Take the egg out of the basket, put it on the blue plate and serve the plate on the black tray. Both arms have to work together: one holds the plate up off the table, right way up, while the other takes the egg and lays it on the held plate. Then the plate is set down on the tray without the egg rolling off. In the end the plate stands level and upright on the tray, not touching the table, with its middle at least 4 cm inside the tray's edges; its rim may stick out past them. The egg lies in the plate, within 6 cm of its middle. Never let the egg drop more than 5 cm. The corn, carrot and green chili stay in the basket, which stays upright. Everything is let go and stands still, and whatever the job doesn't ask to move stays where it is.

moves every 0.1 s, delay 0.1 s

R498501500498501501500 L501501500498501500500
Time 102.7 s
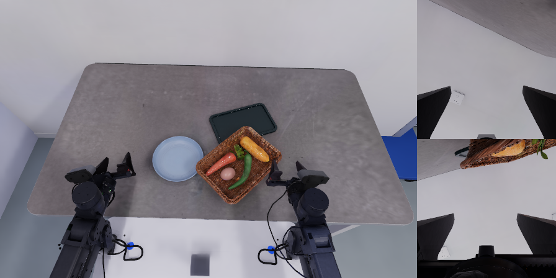C558 R563676340488518598404473494088 L426675343510514598409542503088

R495502500496502502500 L502503501496501499500
R492503500490507503500 L505505502492503498492
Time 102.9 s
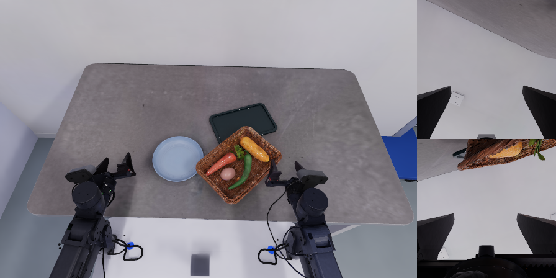C558 R561677340487520597404472493088 L426676343510517598409542502088

R489500500487510504500 L507503503490504497492
R486495501484514506492 L509502504486505496487
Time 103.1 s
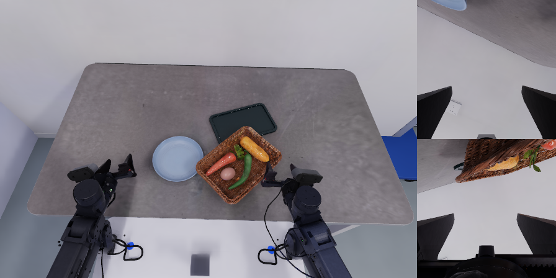C558 R558680339488528595404470497088 L427679344512524596410543500083

R484496502481517508492 L510505504483506495491
R479499502478520510490 L512508505480507495485
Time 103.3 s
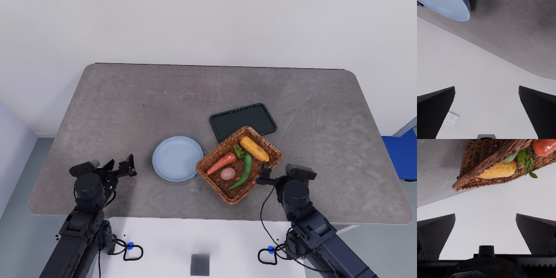C558 R554680339494540591405468507083 L428680344515534593411545498076

R476501501475521511494 L514512505478508494489
R473504500473522512491 L515512505476508494483
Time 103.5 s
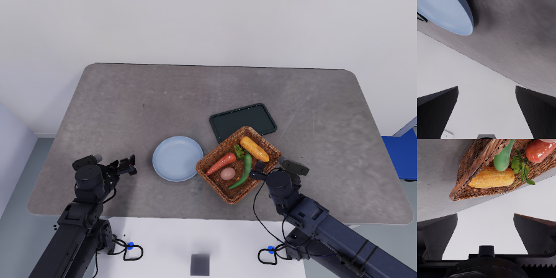C558 R551681339499550587408466518079 L430682344519543588412547496069

R472505498471522512494 L515513505475508494488
R469507497470522512492 L515513506475508494483
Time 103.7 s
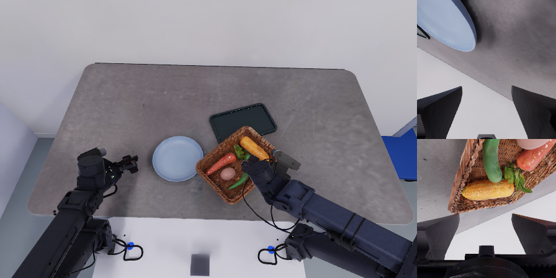C558 R543682340506568573415465539072 L433686345526559576413549492056

R468507496469521512494 L515514505474509493489
R468508496470520511492 L515514505475509494486
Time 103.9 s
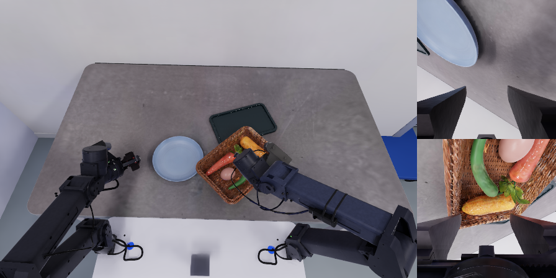C558 R537684339508582557424468556067 L436689346532571563415550487046

R470507496470519510495 L515513504476509494491
R473506495473517508495 L513512503478508495489
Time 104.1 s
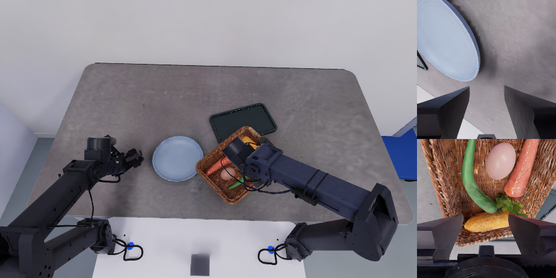C558 R530685339507592539433475570062 L439692347538579548416551483038

R475504496475516507500 L512511503479508495493
R479503496478514506500 L510509503482507496493
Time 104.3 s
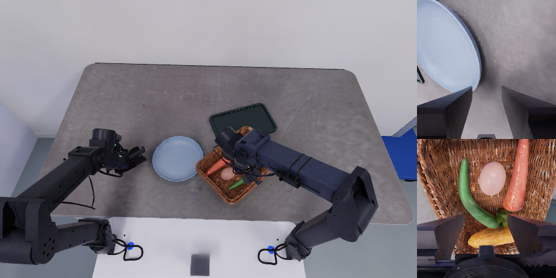C558 R524687339504597523442484580060 L441695347542584535416551479032

R482502497481512505500 L509508502485506496500
R488501497486508503500 L507505501489504497500
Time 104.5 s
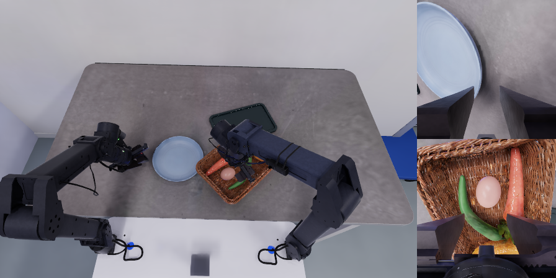C558 R520688338501600509449492586059 L443697348545586523417550477028

R493500499491506502500 L505503500493503498500
R498499500495503500500 L503500500497502499500
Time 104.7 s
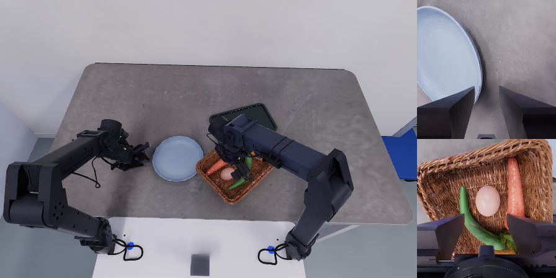C558 R517688338498600501453498588059 L444698348547587517417549475027

R500498501498502499500 L501499501
R502498501 L501498502
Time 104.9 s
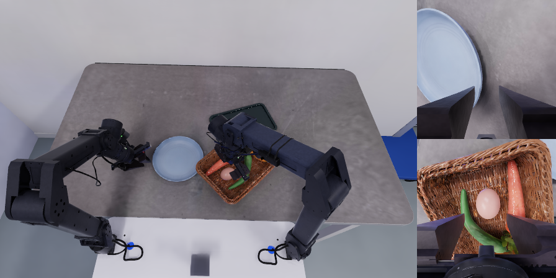C558 R517688338497600499454499589059 L444698348547587515417549474027

R502498501 L501498502
R502498502 L501498501
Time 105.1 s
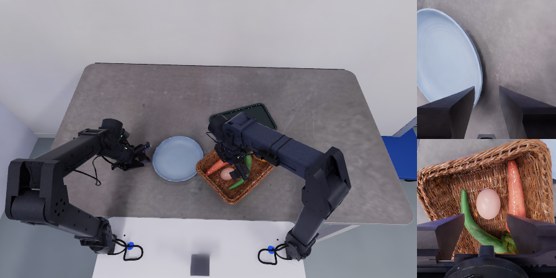C558 R517688337497600499455500589059 L444698348547587515417549475027

R502498502
R502499501
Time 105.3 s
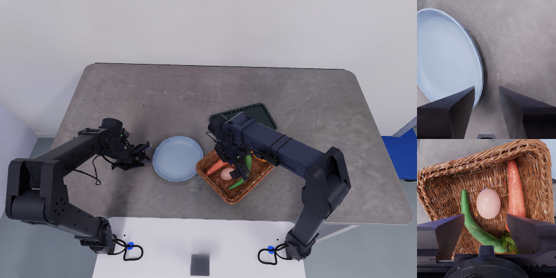C558 R517688338497600499455500589059 L444698348547587515417549475027

hold
hold
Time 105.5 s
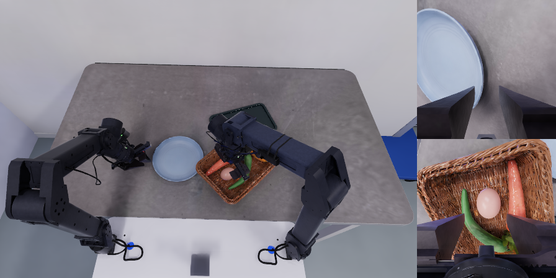C558 R517688337498600498455501589059 L444698348547587515417549475027

hold
hold
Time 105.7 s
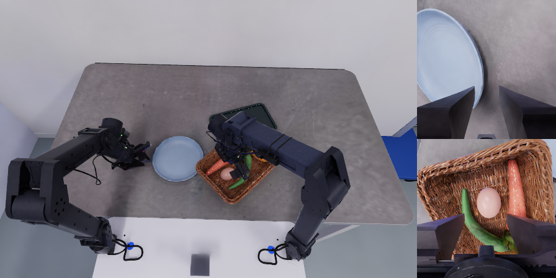C558 R517688338498600498455501589059 L444698348547587515417550475027

hold
hold
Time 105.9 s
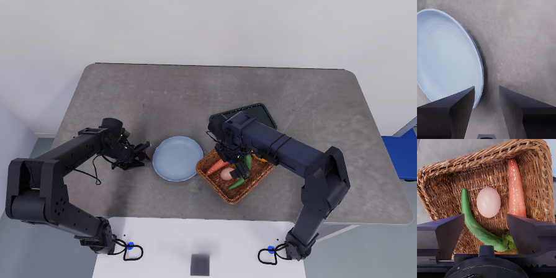C558 R517688338498600499455501589059 L444698348547587515417550475027

L503504502
L506508503
L509512504
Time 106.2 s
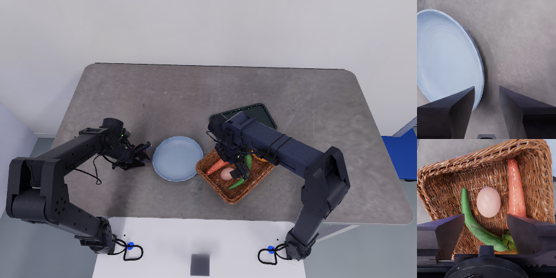C558 R517688338498600499455501589059 L445698348547587514417549475027

L510515504
L508515503
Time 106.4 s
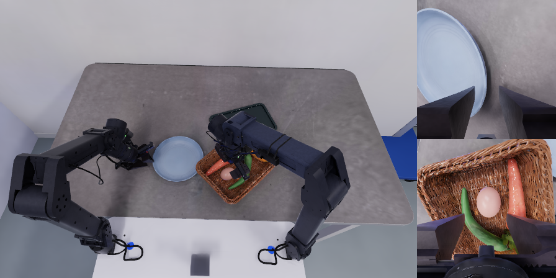C558 R517688338498600499455501589059 L447700349548587514417550476027

L505513503
L502509502
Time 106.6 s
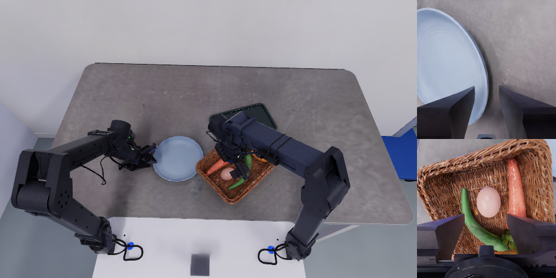C558 R517688338498600499455501589059 L449703349548587514417550476027

L501507501
L500505500
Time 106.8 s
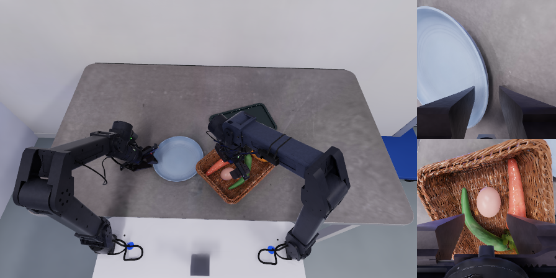C558 R517688338498600499455501589059 L450704350548586514417550476027

L499504500
L498503499499499501474
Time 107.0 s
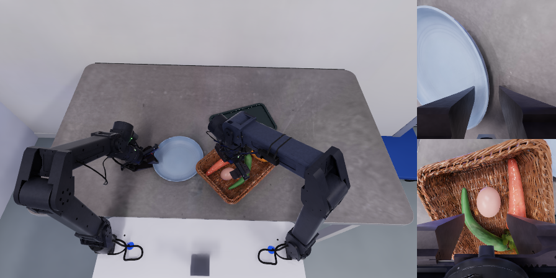C558 R517688338498600499455501589059 L450705350548586514417550476027

L498502499499499501474
L498502499499499501486
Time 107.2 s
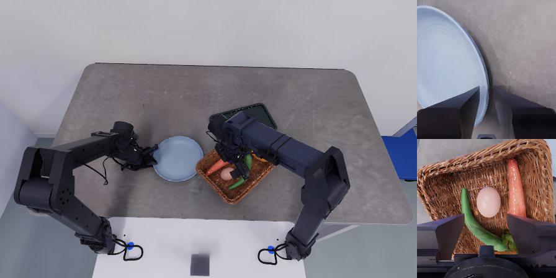C558 R517688338498600499455501589059 L450705350548586514417550476010

L498502500
L498502500
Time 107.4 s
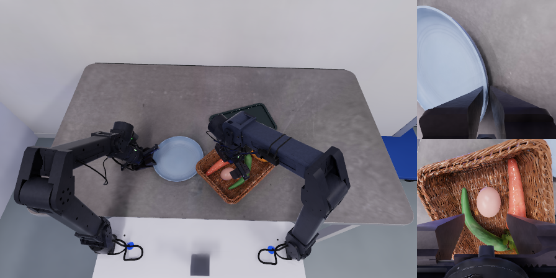C558 R517688338498600499455501589059 L450705350548587514417550476005

L499501500
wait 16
R499506502 L496498501
R498512503 L494494502
R498522503500501500500 L489487505
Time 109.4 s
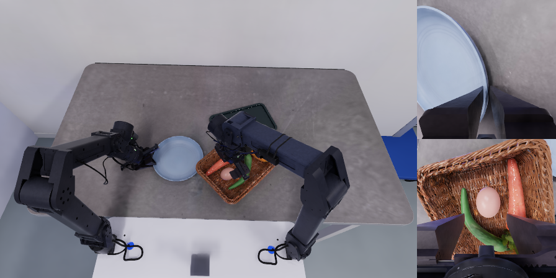C558 R517689338498600499455501589059 L449705350547587514417549475005

R499527503 L487480507
R499527502 L490472508502502498496
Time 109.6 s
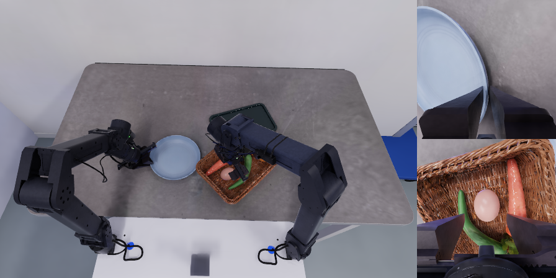C558 R517693338499600498456501590059 L446703351545589513416546472005

R499525502 L496467507503503496496
R499519501 L504464504503503494496
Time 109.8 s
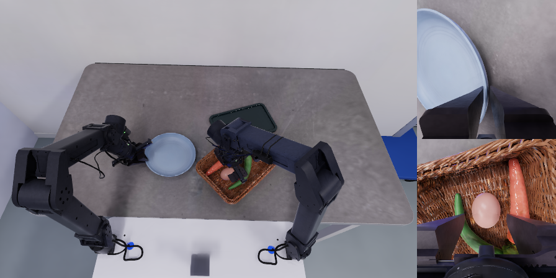C558 R517698339499600498456501590059 L443699352542590513415544472005

R499515501 L507464502502503494496
R499510501 L510467501502503494496
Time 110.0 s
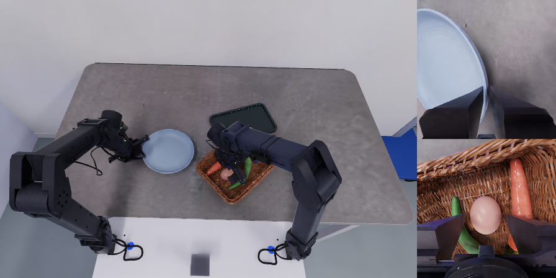C558 R517701339499600498456501590059 L442694353542590513415544472005

R500507500 L510469501502503494496
R501504499 L511475501503503494496
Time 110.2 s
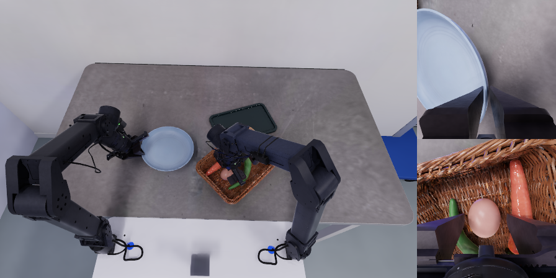C558 R517703339498600499456501590059 L442690353542590513415544472005

R501503499 L510480502503503494496
R501502499500500500477 L510486502503502494496
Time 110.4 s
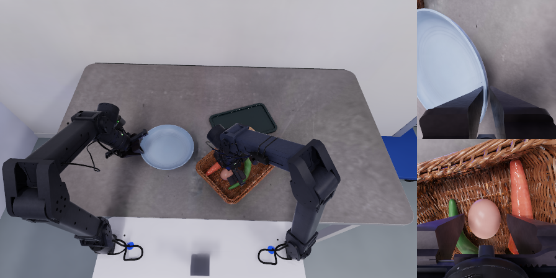C558 R517703339498600499456501590059 L442687353542590513415544472005

R500501500500500500477 L509489503503502494496
R500501499500500500487 L509491503503502494496
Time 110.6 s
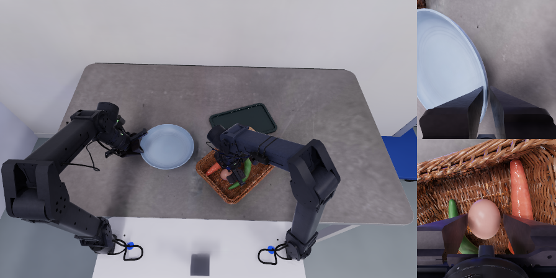C558 R517703339498600499456500590046 L442686352542590513414544472005

R501501499500500500493 L510491503503502494496
R500501499500500500493 L510491503503502494496
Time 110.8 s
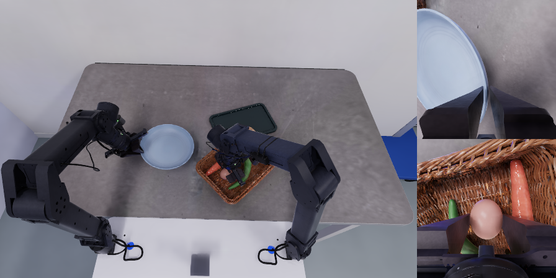C558 R517703339498600499456500590043 L442686352542590513415544472005

R500501499500500500493 L509491503503502494496
L508492503503502494496
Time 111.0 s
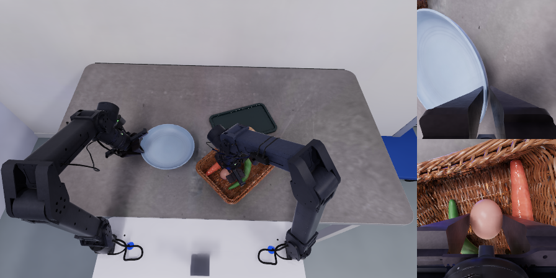C558 R517703339498600499456500590043 L443685352543589513415545473005

L505495503502502496496
L502497502
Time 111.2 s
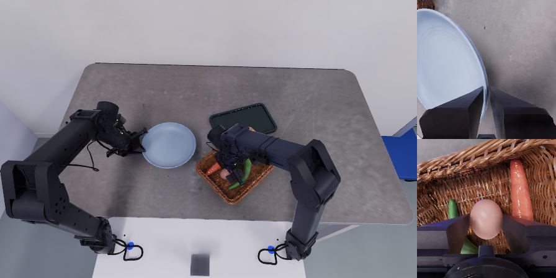C558 R517703339498600499456500590043 L444684353546588513416548474005

hold
hold
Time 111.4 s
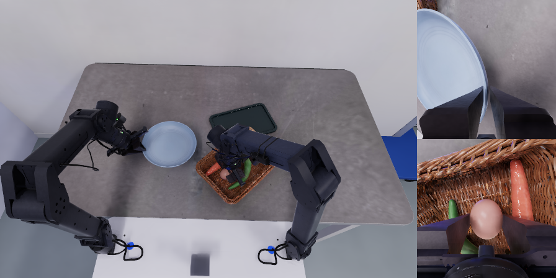C558 R517704339498600499456500590043 L444683353547587514417549475005

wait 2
R500494500
R500488500
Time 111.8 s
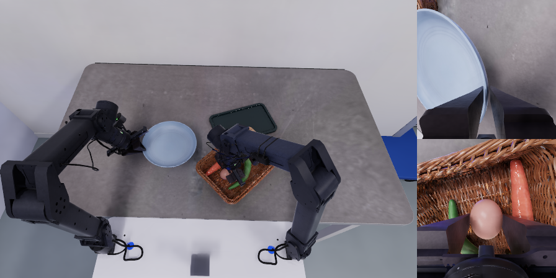C558 R517704339498600499456500590043 L444684353548587514417550475005

R500475500
R499463501
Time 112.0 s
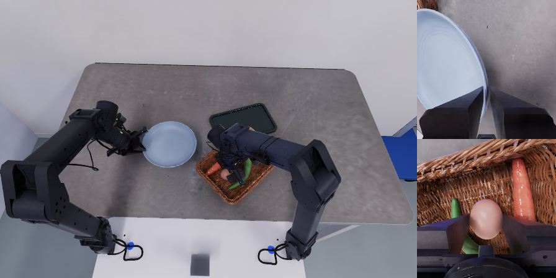C558 R517703339499600498456501590043 L444684353548587514417549475005

R494455503 L506500497
R490453504 L512500495
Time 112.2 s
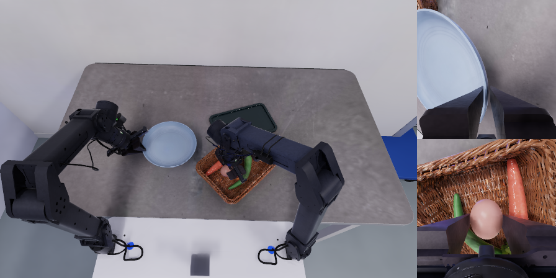C558 R517697339498600499456500590043 L444684353548587514417549475005

R480456507 L523500490501499500496
R474460509 L530501486501499499496
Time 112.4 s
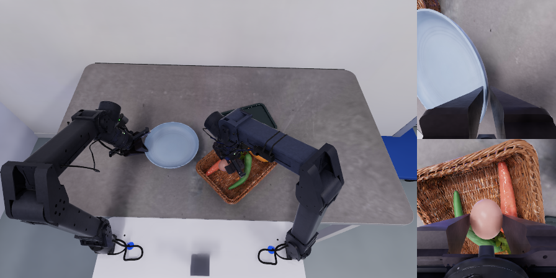C558 R513686341498600500456499590043 L447683352548587513417550476005

R467470511 L535501484502498499496
R466478512 L538501484502498499496
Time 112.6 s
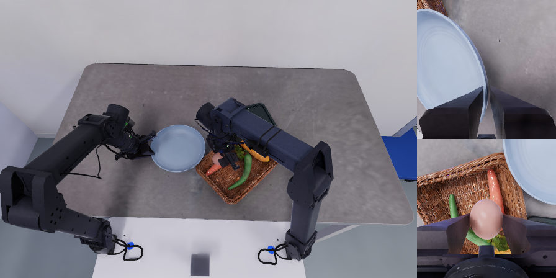C558 R507679344498600500456499590043 L454683348549586513417551477005

R467489511 L537500486502497500496
R469495511 L535500488502497500496
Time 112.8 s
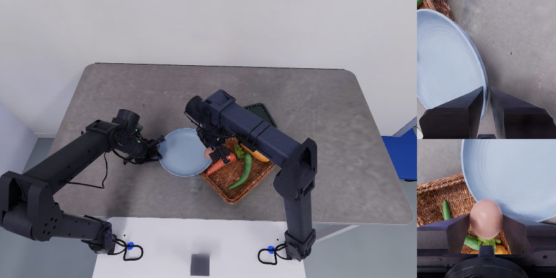C558 R500676347498600499456500590043 L461683344550585514417552478005

R477497508 L524500492502497500496
R485498506 L516500495502497500496
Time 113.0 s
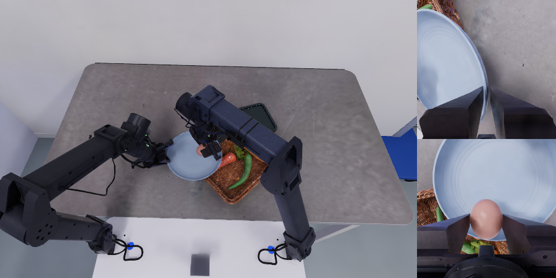C558 R494676349498600499456500590043 L468683341551585514418553478005

R494497502 L506501500502497501496
R498498501 L502501502501497501496
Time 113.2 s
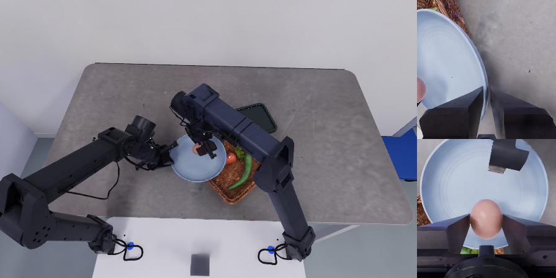C558 R492676350499600499456501590043 L471683340551585515418553478005

R500498500 L499501503
R500498500 L499501502
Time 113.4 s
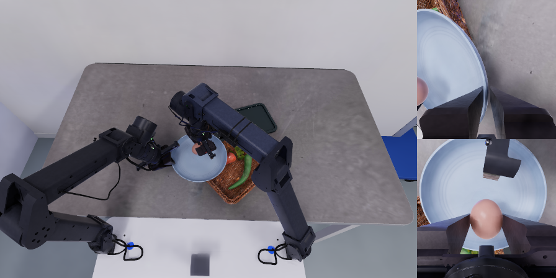C558 R492676350499600498456501590043 L471683340551585515418553477005

R500498501 L499501503
R500498501 L498501503
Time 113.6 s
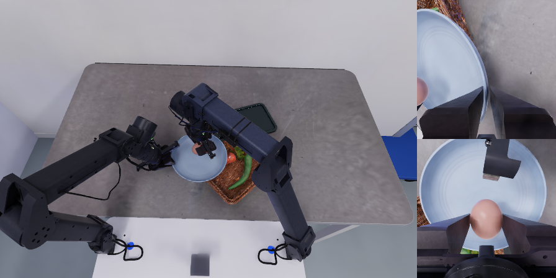C558 R492676350499600498456501590043 L471683340551585515418553477005

L499501502
hold
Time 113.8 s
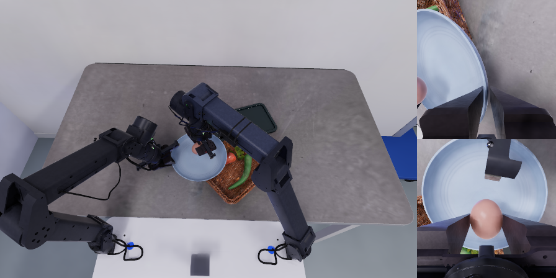C558 R492675350499600499456501590043 L471683340550585516418553477005

hold
hold
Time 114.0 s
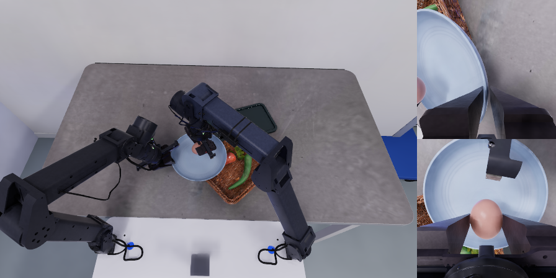C558 R492675350499600499456501590043 L471683341550585516418552476005

hold
R500505500
R500510500
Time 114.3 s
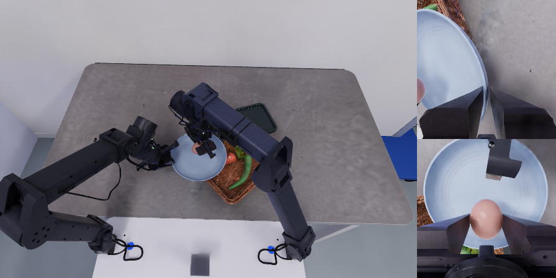C558 R492675350499600499456501590043 L471683341550585517418552476005

R499516500
R499517501
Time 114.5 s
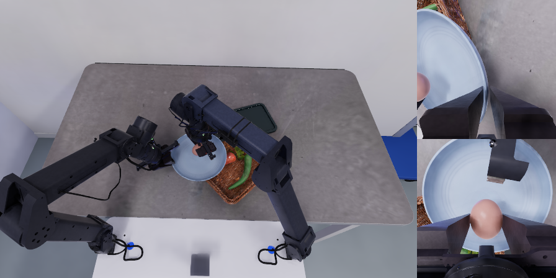C558 R492678350500600498456502590043 L471683341550585517418552476005

R499515502
R498512502
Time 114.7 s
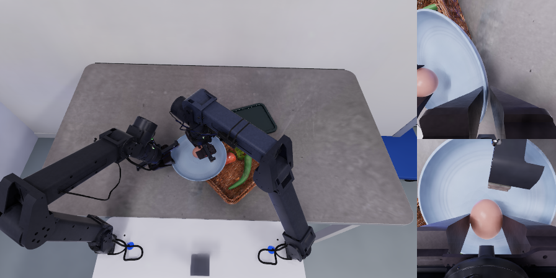C558 R492681349500600498456502590043 L471683341550585517418552476005

R499508502
R499505501
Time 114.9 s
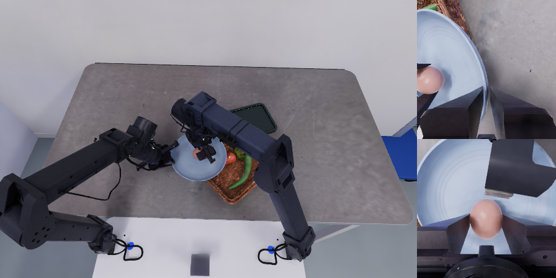C558 R492684350499600498457502590043 L471683341550585517418552476005

hold
hold
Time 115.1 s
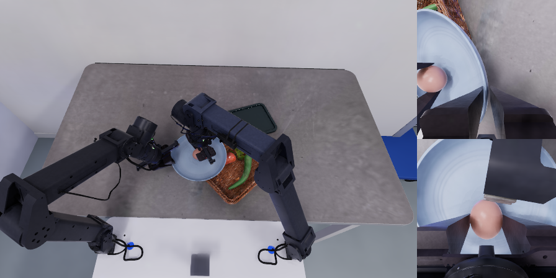C558 R492685350499600498457502590043 L471683341550585517418552476005

R500499500500500500518
R500499500500500500518
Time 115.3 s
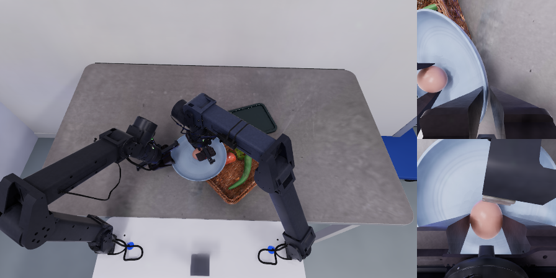C558 R492685350499600498457501590045 L471683341550585517418552476005

R500499500500500500513
hold
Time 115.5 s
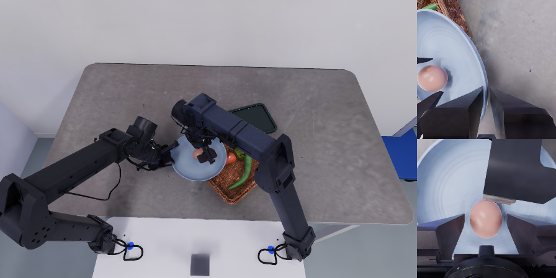C558 R492685350499600498457501590059 L471683341550585517418552476005

hold
hold
